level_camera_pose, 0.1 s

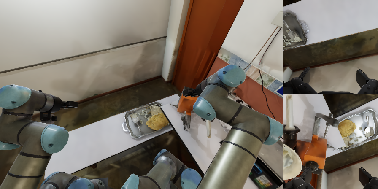R 283 540 451, -3 88 47, -100 -5 4, 88. L -423 544 388, -5 87 49, -100 -1 -10, 87. Camera 1173, -2 76 65, 100 2 0
R571635363497588547400495504088 L394636347495587549400499490087

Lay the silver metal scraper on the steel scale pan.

R583637366499593536405488528088
